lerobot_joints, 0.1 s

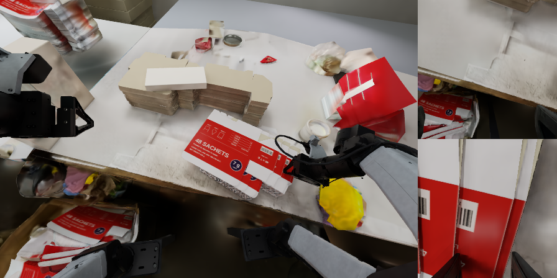R joints -37 74 47 -59 -15 -12, 192 -321 75, 21 17 -96, -39 -89 -24, 42. L joints 12 76 97 -84 6 12, 270 270 304, 47 0 -88, -2 -100 -1, 98. Camera 68 1 551, 50 -9 -86, -10 -99 5
{"right_j1.pos": -37.2, "right_j2.pos": 74.0, "right_j3.pos": 46.9, "right_j4.pos": -59.2, "right_j5.pos": -15.0, "right_j6.pos": -12.2, "right_grip.pos": 43, "left_j1.pos": 12.0, "left_j2.pos": 75.9, "left_j3.pos": 97.4, "left_j4.pos": -83.9, "left_j5.pos": 5.6, "left_j6.pos": 11.7, "left_grip.pos": 100}

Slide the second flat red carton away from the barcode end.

{"right_j1.pos": -42.2, "right_j2.pos": 73.9, "right_j3.pos": 46.7, "right_j4.pos": -61.7, "right_j5.pos": -14.9, "right_j6.pos": -12.3, "right_grip.pos": 43, "left_j1.pos": 12.0, "left_j2.pos": 75.9, "left_j3.pos": 97.4, "left_j4.pos": -83.9, "left_j5.pos": 5.6, "left_j6.pos": 11.7, "left_grip.pos": 100}
